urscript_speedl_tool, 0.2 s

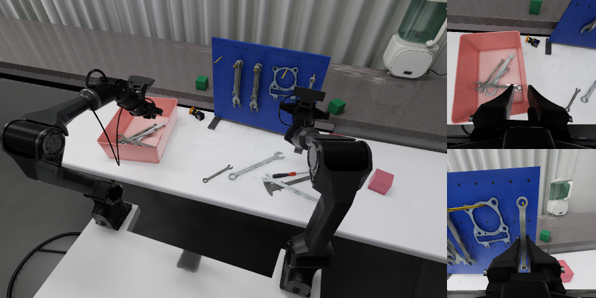R 285 507 731, 36 8 93, 93 1 -36, 8. L -263 563 722, 17 82 55, 95 0 -31, 26. Camera 765, 0 72 70, 100 0 0

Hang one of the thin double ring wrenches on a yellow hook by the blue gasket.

speedl(in_tool([-0.012, 0.000, 0.028, 0.00, 0.00, 0.00]), a=5) # right
rq_move(255) # right
speedl(in_tool([0.000, 0.000, 0.000, 0.00, 0.00, 0.00]), a=5) # left
rq_move(188) # left
